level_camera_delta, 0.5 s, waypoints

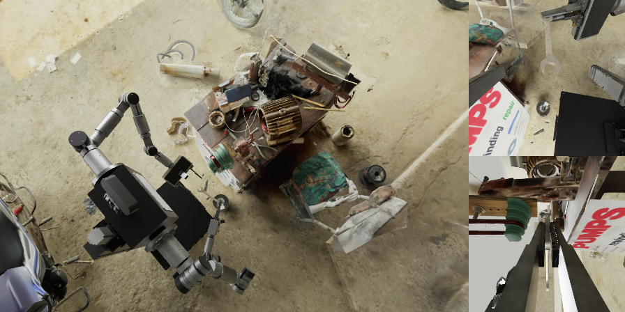R -76 1629 103, 25 1 97, 0 100 -1, 5. L -221 1592 210, 64 60 -47, -59 0 -80, 92. Camera 1746, 0 97 23, 100 0 0

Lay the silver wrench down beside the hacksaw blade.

R500500500500500500495 L512529482501495500455
